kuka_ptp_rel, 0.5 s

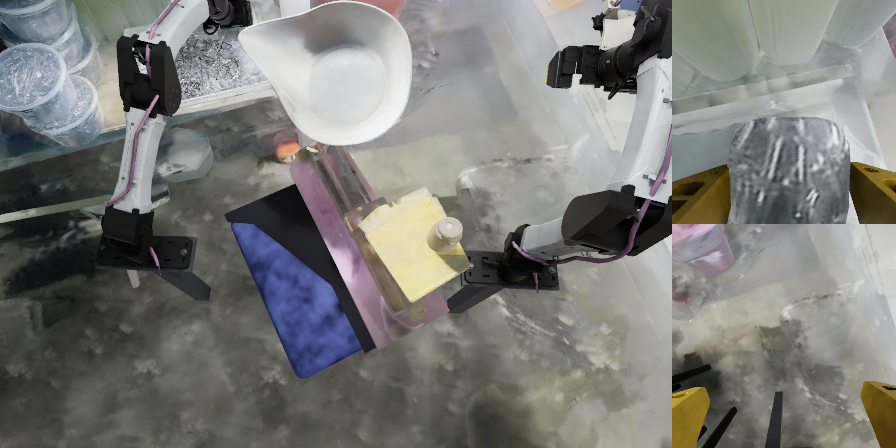R joints -13 78 97 -83 -6 -11, 279 -449 304, 45 -1 -89, -2 -100 0, 94. L joints -13 152 138 -44 -8 -18, 622 284 48, 55 2 -83, 12 -99 5, 68. Camera -262 -20 969, 34 1 -94, 5 -100 1

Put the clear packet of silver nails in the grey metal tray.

L: PTP_REL {A1 0.02, A2 0.23, A3 0.55, A4 -0.36, A5 0.15, A6 -0.12}
L: GRIP(84.4)
